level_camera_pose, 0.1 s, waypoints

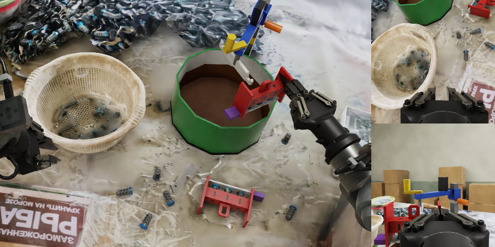R 287 638 571, -51 -1 86, 86 0 51, 5. L -135 724 406, 33 87 36, 33 26 -91, 23. Camera 851, 12 82 56, 99 -14 0
R572659393449499586586500551005 L466681352533587536533526409023

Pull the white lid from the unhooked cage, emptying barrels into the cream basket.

R572659393449499586586500551000 L462674362544561566578511438024
